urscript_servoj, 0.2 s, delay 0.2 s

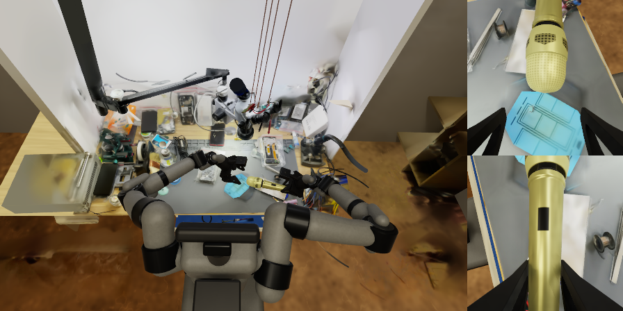R joints -27 92 -47 -117 30 2 -45, 364 -263 103, 14 56 -82, 97 -25 -1, 29. L joints -40 31 -55 -98 10 19 -57, 419 -68 105, -15 -69 -71, -97 22 0, 71. Camera -172 -24 1172, 55 -1 -84, 3 -100 3
servoj([-0.4658, 1.6027, -0.8145, -2.0387, 0.5193, 0.0363, -0.7900]) # right
rq_move(172) # right
servoj([-0.6908, 0.5492, -0.9685, -1.7189, 0.1784, 0.3350, -1.0001]) # left
rq_move(54) # left

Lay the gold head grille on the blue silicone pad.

rq_move(255) # right
servoj([-0.6892, 0.4469, -1.0040, -1.6965, 0.1497, 0.3886, -0.9799]) # left
rq_move(50) # left
